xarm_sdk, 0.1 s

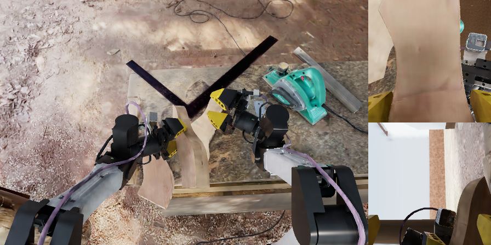R 426 -96 221, 56 83 1, 0 1 -100, 94. L 357 1 166, 39 -87 -32, 25 -23 94, 73. Camera 45 5 814, 48 -2 -88, -4 -100 0
right.set_servo_cartesian([426.0, -96.3, 220.9, -89.4, 0.4, -33.8])
right.set_gripper_position(850)
left.set_servo_cartesian([357.4, 1.3, 165.6, 108.8, 7.4, 26.5])
left.set_gripper_position(657)

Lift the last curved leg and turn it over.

right.set_servo_cartesian([455.7, -107.0, 167.4, -104.9, -3.9, -45.4])
left.set_servo_cartesian([358.5, 28.8, 179.2, 121.8, -7.7, 27.7])
left.set_gripper_position(304)
